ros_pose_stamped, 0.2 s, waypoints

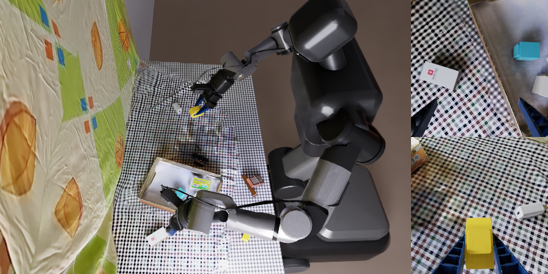R 419 -241 100, 61 21 -77, 32 -95 0, 31. L 498 279 120, 36 -29 -89, -65 -76 -2, 101. Camera 413 694 1259, -2 -56 -83, -100 3 0
right_pose: {position: {x: 0.4195, y: -0.2409, z: 0.1003}, orientation: {x: -0.927, y: -0.153, z: -0.338, w: 0.055}}
right_gripper: {position: 0.0314}
left_pose: {position: {x: 0.4978, y: 0.2787, z: 0.1202}, orientation: {x: 0.911, y: -0.340, z: 0.224, w: 0.074}}
left_gripper: {position: 0.1007}

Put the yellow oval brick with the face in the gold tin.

right_pose: {position: {x: 0.4261, y: -0.2127, z: 0.1007}, orientation: {x: -0.924, y: -0.173, z: -0.336, w: 0.062}}
right_gripper: {position: 0.0000}
left_pose: {position: {x: 0.4977, y: 0.2787, z: 0.1202}, orientation: {x: 0.911, y: -0.340, z: 0.223, w: 0.074}}
left_gripper: {position: 0.1010}
